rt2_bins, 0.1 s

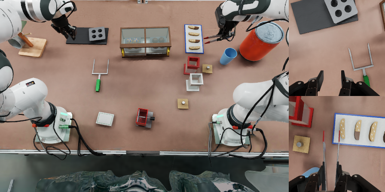R 499 -486 167, 0 9 -100, 100 7 1, 34. L 427 416 241, 0 0 -100, -25 -97 0, 41. Camera -234 -27 1034, 36 1 -93, 1 -100 -1

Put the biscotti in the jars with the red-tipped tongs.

0 130 129 121 126 128 128 160 128 128 128 128 128 128 140
